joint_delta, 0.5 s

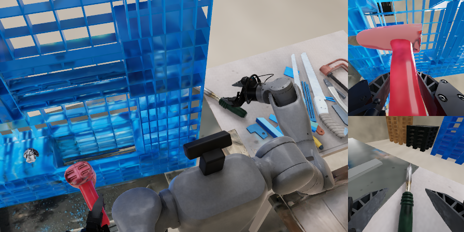R joints 89 53 -74 -94 8 33 55, 482 -323 106, 70 45 -56, 55 -83 2, 82. L joints 27 78 38 -138 -108 30 -72, 128 265 317, 87 -49 6, -11 -6 99, 42. Camera -310 234 1276, 53 -21 -82, -37 -93 0

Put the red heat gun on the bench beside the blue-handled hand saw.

R500500500500500500500499 L465358687491727484482458
